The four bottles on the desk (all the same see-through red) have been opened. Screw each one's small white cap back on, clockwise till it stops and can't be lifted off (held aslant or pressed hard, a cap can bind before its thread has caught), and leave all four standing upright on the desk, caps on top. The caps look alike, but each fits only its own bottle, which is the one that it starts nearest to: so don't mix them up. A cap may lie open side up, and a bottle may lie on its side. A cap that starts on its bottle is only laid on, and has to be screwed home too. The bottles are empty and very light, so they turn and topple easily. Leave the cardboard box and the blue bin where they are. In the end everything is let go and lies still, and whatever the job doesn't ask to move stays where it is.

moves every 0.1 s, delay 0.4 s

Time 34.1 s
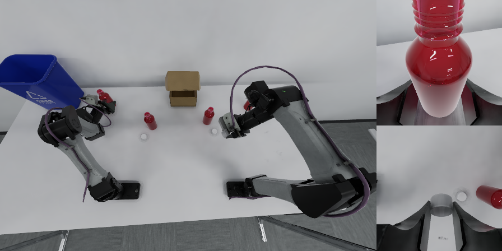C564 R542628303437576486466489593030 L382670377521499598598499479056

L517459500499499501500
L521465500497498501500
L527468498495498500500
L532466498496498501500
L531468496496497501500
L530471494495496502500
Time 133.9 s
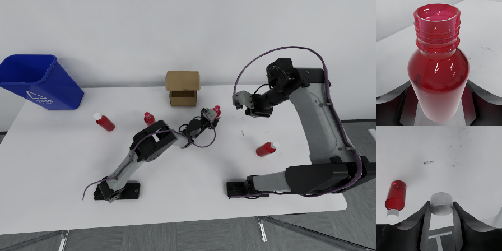C564 R576624328483596520502480598031 L548660349572491569570505428055

R505504503499503501500 L527497493507485509500
R505505504499504501500 L520494493506487508500
R505504504500504501500 L515495496505489507500
R504502503500503501500 L506499501503491507500
R504504507500503502500 L503500502502493506500
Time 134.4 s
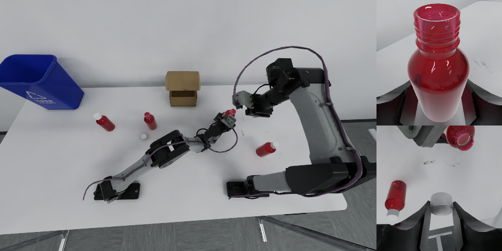C564 R576624328483597520502480598031 L565663348562488578578517440055

R503505511501503502500 L503499501501494506500
R502506513501503502500 L506496498502495504500
R501504513501503502500 L508495495502496504500
R501503511501502502500 L507497494502497503500
R501502511502502502500 L504499497501498503500
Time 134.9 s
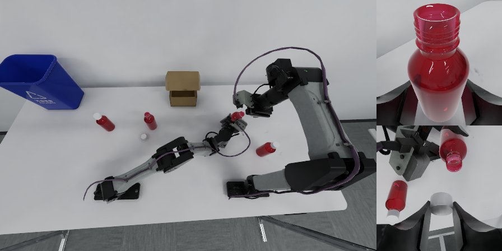C564 R578626329483597518504482598031 L572661345555487582582524449055

R501503510 L501500500500498503500
R500503511 L500499502
R500502509 L500498502
R500501506 L501496502
R500500504 L501497501
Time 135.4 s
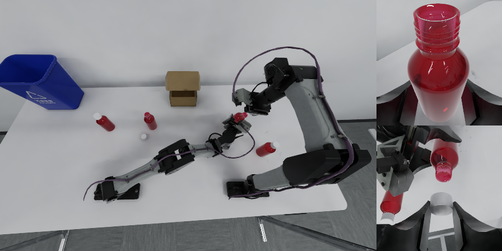C564 R578628332483597518505483598031 L574660344553487584583527452055

R500499503
R500499503
R500499503
R500500502
hold
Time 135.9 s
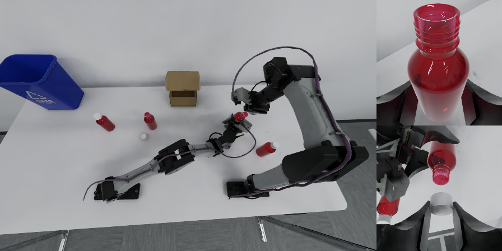C564 R578628334483597518506483598031 L574659344552487585584528453055

R498500501
R497500500
R498500500
hold
hold
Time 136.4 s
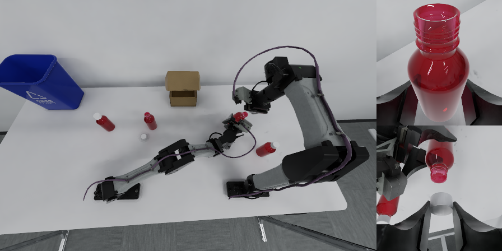C564 R579628335483597520507481598031 L574660344552488585584529453055

hold
hold
R499503500500500499490
R499505500
R497511500
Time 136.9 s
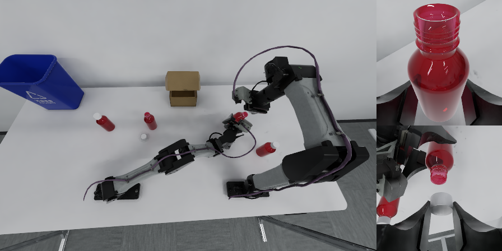C564 R578628335482596520507481598031 L574660344552488585584529453055

R497517499
R495523498
R494523498500500498490
R493520500
R495518500502500497490
R497513501502500497490
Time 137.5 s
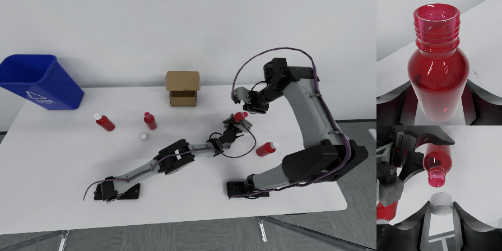C564 R578631336482596520509481598031 L574660344552488585584529453055

R499511500502500497490
R499507501503500497490 L501498500
R498508501503499498490 L501497499
R498508501503499498490 L501497499
R498507501502499498490 L501498499
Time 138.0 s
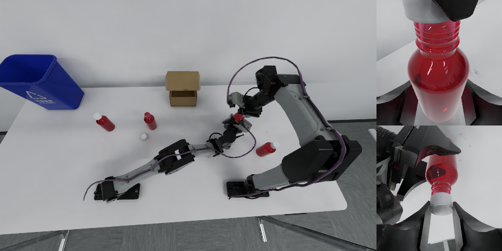C564 R576639336482597519509483598031 L574660345551488585584529454055

R498505501502499498490 L501498499
R498505501502499498490 L501497499
R498505501502499498490 L501497499
R498505501502499498490 L501497499
R498505501499518502490 L501497499
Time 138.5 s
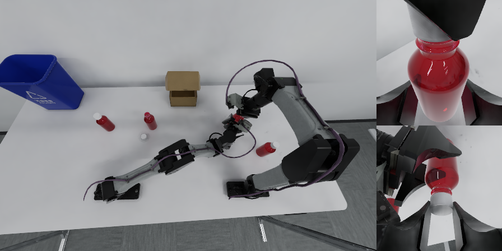C564 R576641337482597519510483598031 L574661345551488585584529454055

R498504501495537506490 L501497499
R498504502492552510490 L501497499
R498504502490561512490 L501496499
R498504501492546509490 L502497498
R498504499495528506490 L503497497
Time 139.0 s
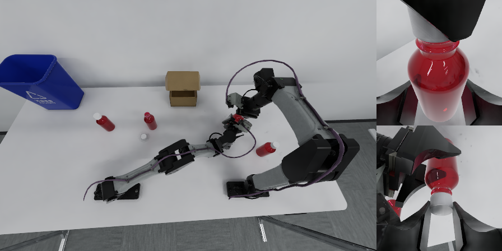C564 R576642337482596520518483597031 L574661345551489585584529454055

R498503499497514503490 L502496497
R499503499498507501490 L502496497
R498503499499503500490 L502497497
R499503500 L501497498
R499503500 L501497498
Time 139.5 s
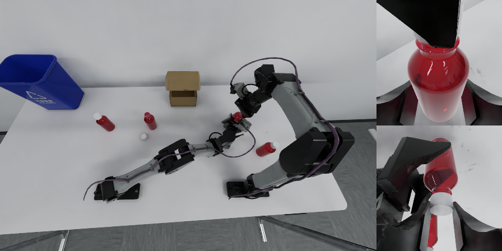C564 R575642337483596521566495575031 L573661345550489586584529454055

R499503500 L501497498
R500502500 L501497498
R500502500 L501497498
R500502500 L501497499
R500502500 L501497499
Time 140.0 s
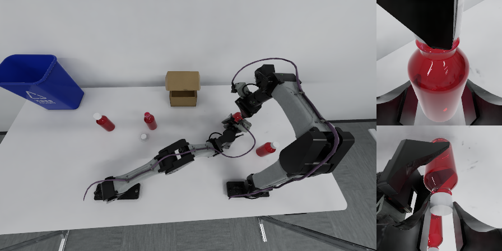C564 R575642337484596521570497571031 L573661345551489585584529454055

R500502500 L501497499
R500502500 L501497499
L501497499
L501497499
L501496499
L501496500
L501496500
L501496500
R500501501499507502490 L501496500
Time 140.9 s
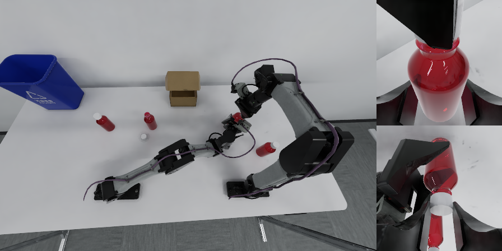C564 R575642336484597520570497571031 L573661345551489585584529454055

R499502501498515504490 L501496500
R499502502494536509490 L501496500
R500502502491555513490 L501496500
R499501501489568517490 L501496500
R498499501488575519490 L501495500
R498497501487578520490 L500494501
R497496503487580520490 L499494502
R497496503487581520490 L499495502
R497497503487582520490 L499495502
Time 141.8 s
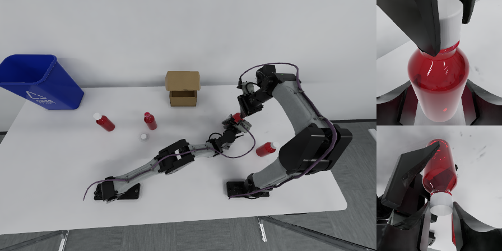C564 R575644336485597520591506540031 L573662345551489585583530453055

R497497503487583520490 L498496502
R498495503488584519490 L498494502
R499494504487585519490 L498492502
R501494504487586519490 L498493502
R503492508488588519490 L498493502
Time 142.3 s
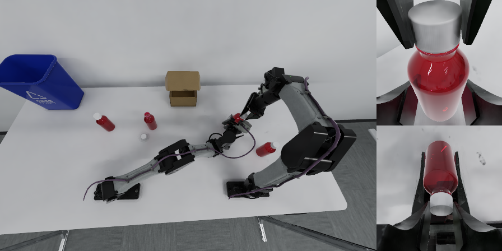C564 R575645335484597519579524444031 L574662344552490585583529452056

R506492508487591519490 L499493501502499499506
R506493506490573516490 L498495501
R506494505492554512490 L498497501
R508491504495537508490 L498497501501498500506
R508489503497525505490 L498498501
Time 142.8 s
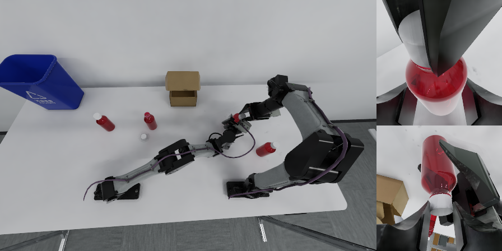C564 R572645335482597519506520402031 L574662344552489584583528452058

R508486501498519503490 L498498501
R508483499498515502490 L499498501
R508482498499513502490
R508480498499511501490
R507481498500510501490
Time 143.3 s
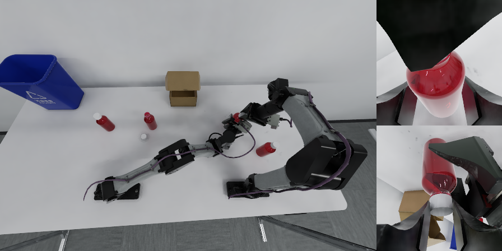C564 R572645337482596520463512408031 L574661344552488584583530453059

R507483498500509501490 L500502500
R507485497500509501490 L500504499
R507485497500509500490 L501504499
R508485497500509500490 L501504499
R508485497500508500490 L501504499
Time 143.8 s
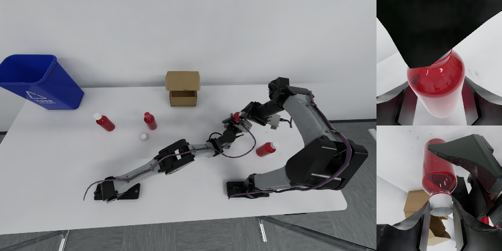C564 R572643337482596520459511410031 L574660345551487585584529454058

R507486497500507500490 L500506499
R505490498500506500490 L499509500
R504493500500504500490 L498512502498500504500
R503495501 L498514504497500505500
R502496501 L497515504497500505500
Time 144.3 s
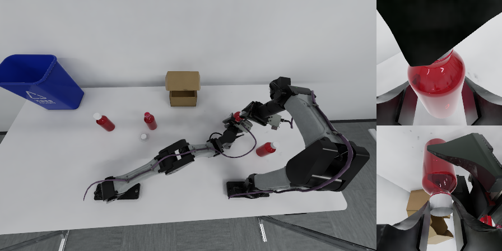C564 R573642337482596520455510411031 L574658344551485585584528454058

R502498501 L497516505497500505500
L497517505497499506500
L497517504498499506500
L497517504498499506530
L497516504498499505530
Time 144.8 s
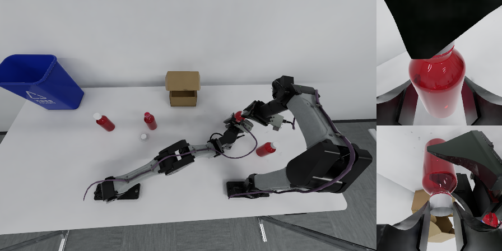C564 R574640336482596520451509413031 L575656343551483584585526454057

L497513503498500504519
R496502499 L498508502
R496502499 L499503501
R496502499 L500497501
R497502499 L496496495
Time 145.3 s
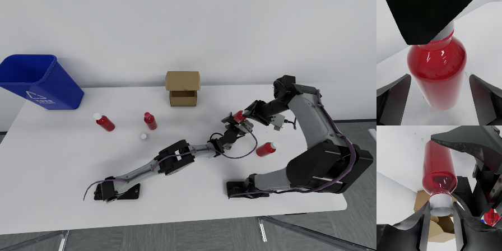C564 R575639337483596521450510414031 L575659343552487584583528453086

R497502498 L492496489
R498502498 L485493477501500497500
R498502498 L482479469502500493500
R498502498 L487466470504500490500
R503503501497500499490 L486458468501500488500
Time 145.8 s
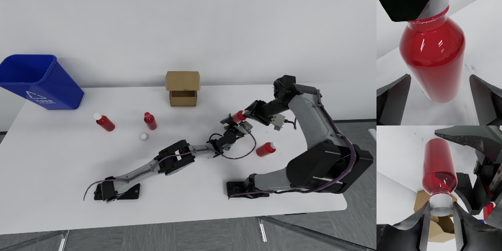C564 R575639337483596521450510414031 L574664343553491585582532452086

R508503504496500498490 L481457470497500488500
R520505510491500496490 L471455482490498488495
R530508514487500494490 L469449494485497486495
R527513509486500495490 L478457500487497487500
R528516501483501495490 L475470503485497491500
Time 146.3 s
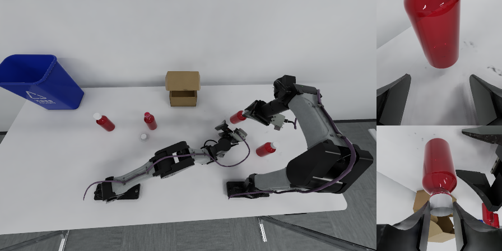C564 R575639337483596521451511414031 L566666333554497584580534450086

R526515496482501495490 L468488508483496495500
R527514499483501495490 L462500510481496499500
R522515494484501496490 L466498509484496498495
R516515490486501498490 L474496505487497497495
R511512489488500499490 L481499500489498498500
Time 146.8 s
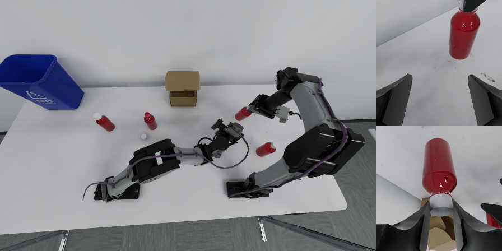C564 R582639344489598516452509413031 L558649328553500585583516447082

R509511490489501500490 L485502499490499499500
R508511492490501500490 L488501499492500499500
R507512492491501500490 L489499501494500499500
R507512492491501500490 L490498501495500499500
R507511493491501500490 L491497501495500499500
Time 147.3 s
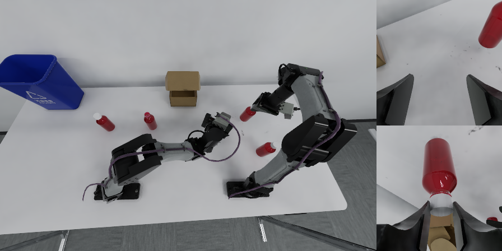C564 R589640346495600507453504412031 L543647331546515587588504453077

R508511493491502501490 L491496500495500498500
R508511493491502501490 L492495501496500498500
R507511492492502501490 L494496500497501498500
R505511492492501501490 L497497500
R504511492492501501490 L499498500
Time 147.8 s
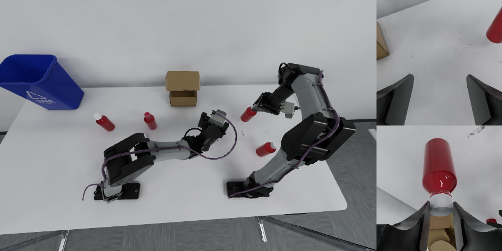C564 R589641346496600505454503411031 L539648332545521587589501454077

R504511493492501501490 L500497500
R504511493492502501490 L500496500
R504510493493501500490 L500496500
R503505494496501500490 L500496500
R501501497 L500498500
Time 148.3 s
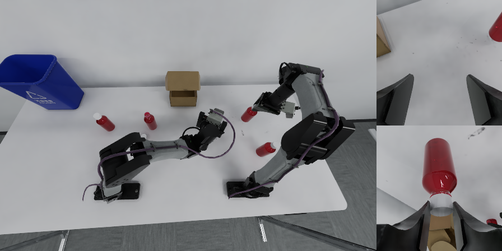C564 R590641346496600504453502412031 L537648332545523586589499455077

hold
hold
hold
hold
hold
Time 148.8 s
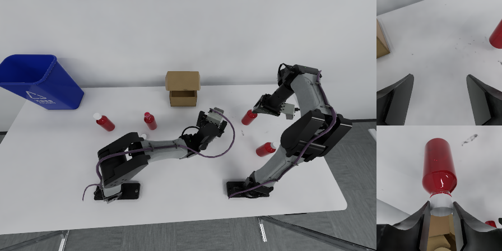C564 R591644344496600498452496412031 L537647332546523586589497454077

R500501501 L485499502496497499500
R500502501 L470498503491494498500
R500504501 L458496504487492497500
R500507500 L455495503485491496495
R500509500 L455501499484491496495
R500512500 L456510496483491498500
R500513501 L456516494482491499500
R501513502 L455516493482490498500
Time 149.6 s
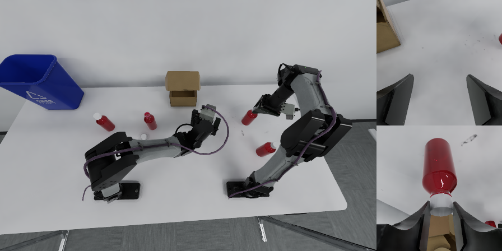C564 R591644344496600498452496412031 L527645333541529587591492460077

R501512503 L455515492483490498500
R501510503 L456514490484489497495
R501508503 L456514490484488497495
R501507503 L459514489484489498495
R501506502 L458515488484488498500
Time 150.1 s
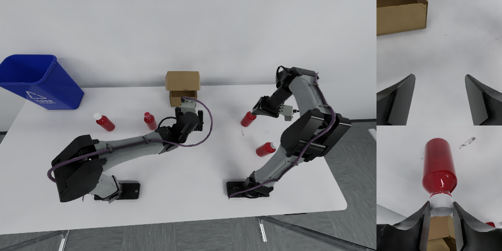C564 R591647344495600496452494412031 L509644333532542585595480475073

R500505502 L457516486484487497500
R500505501 L461516486485488498500
R500505501501500500525 L460516485484486498500
R500505501501500500525 L459516484484485497500
R500504501501500500519 L464516484485487498500
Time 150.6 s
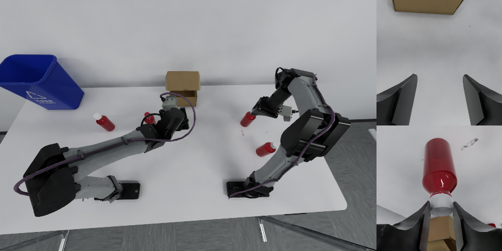C564 R591648344495600497452495412031 L492645330522554581595470494067

L462517482485486497495
L462517480484485497495
L468516482486487498495
L467515481485485498500
R500498499 L466516478484483497500
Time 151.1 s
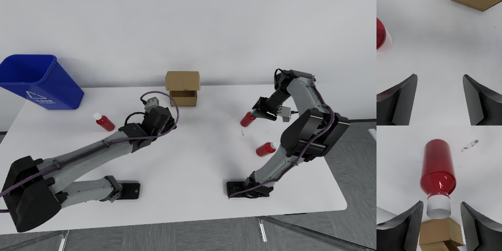C564 R591650344495600497452495412055 L478647326513564575592465515067

R500493499 L460517475482480496500
R500489499 L459517473482479495500
R500480499 L463517472481478495500
R500471499 L466517471481478495500
R499470499 L470516472481478495500
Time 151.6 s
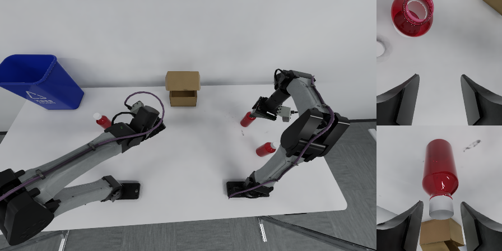C564 R591650345496600498452496412055 L465649321504574567585462537061

R498475496 L471515472481478495500
R497485492496500501500 L474514473481477495500
R498491493496500501500 L477513474482477494500
R498495494497500501500 L480512476482477494500
R498496496 L483509478483477494500
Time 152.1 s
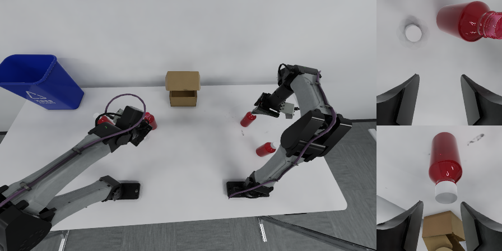C564 R592644346496600501452499412055 L451651314495584554566462565061

R499497497 L486508482482477493500
R499496497 L489507485483477493500
R499497498 L492506492483476493500
R499498499 L496507497483476493500
L499509505483476493500
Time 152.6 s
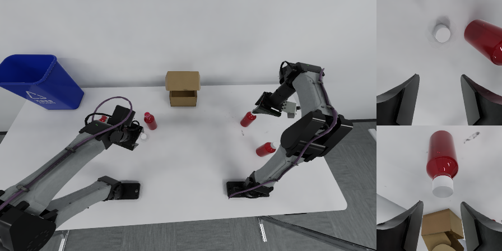C564 R592641345496600500452498412055 L442654308490593536535470588061

R500502499 L501511510483476492500
R500502500 L503513513484479493500
R500502501 L505513512486483494500
R500502501 L506513509488488496500
R500502501 L505511507490490497500
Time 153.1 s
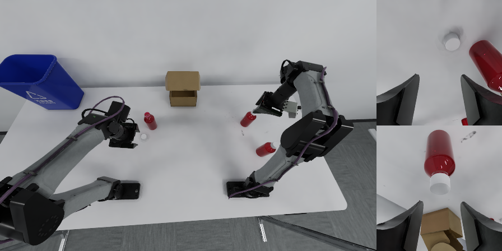C564 R591640344496600499452497412055 L438657309492598519503481598061

R500502501 L504509505491492498500
L503508505492494498500
L503508505493495499500
L503509504493496499500
L503509505493496499500
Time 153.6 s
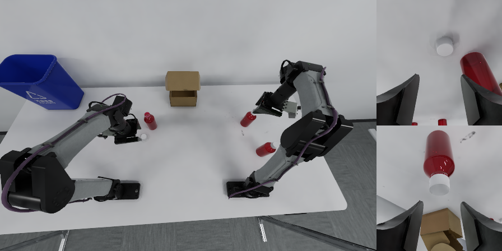C564 R591640344496600498452496412055 L440661315497600508484492598061

L503509506493497499500
L503507505494498499500
L502506502495499500500
L502504500496499500500
L501504500496499500500
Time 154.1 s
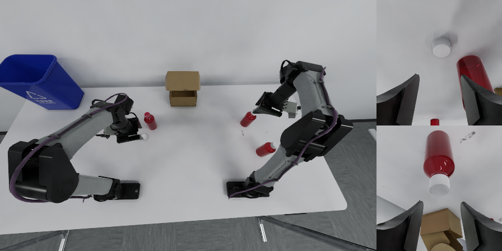C564 R591640344496600498452496412055 L440662317498600505478495597061

L501504500496500500500
L501504500496500500500
L501504499496500500500
L500503498496500500500
L500502496
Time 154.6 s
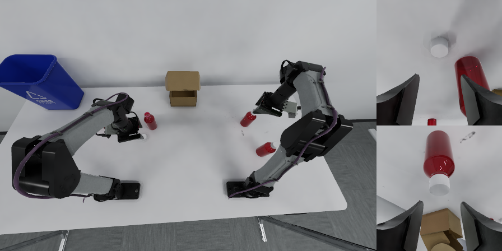C564 R591640344496600498452496412055 L441663318499600503476497597061

L499501496
L499500495
L499500495
L499500497
L500501498
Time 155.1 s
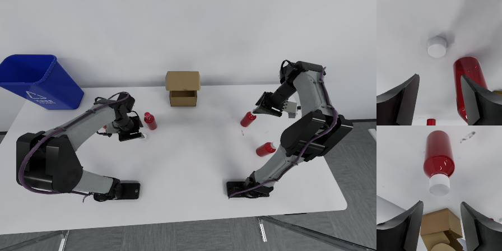C564 R591640344496600498452496412055 L441664320500600502476498597061

hold
hold
hold
hold
R497499500500498499500 L500504500
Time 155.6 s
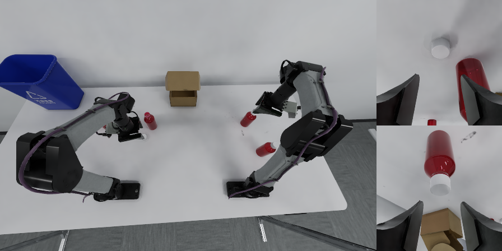C564 R591640345496600498452496412055 L441664318500600500476500597061

R494498501502495498500 L500508500
R487495504504490494500 L500517501501500500495
R480492505507484491500 L501526501501500500495
R474488506509479488506 L501531502502500500495
R474482506512477487506 L501531505
R476476506514477485505 L502526508504500500500
R477475506515477485500 L502522509505500500500
R476477505515477484500 L502517508505500500500
R476480505514477484500 L501514506505500500500
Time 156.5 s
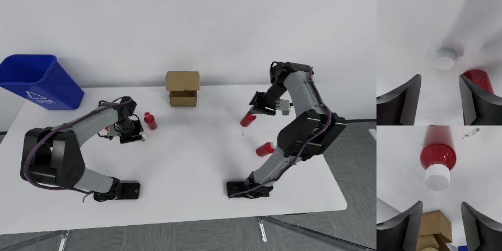C564 R584642346501600500466500406059 L441671316499600496476504597055

R475480505514477484500 L501510505504500500500
R475480506514477484500 L501508504503500500500
R475480506515477483506 L501507503503500500494
R474479506515477483506 L501506503503500500494
R474478506516478483505 L501506503503500500488
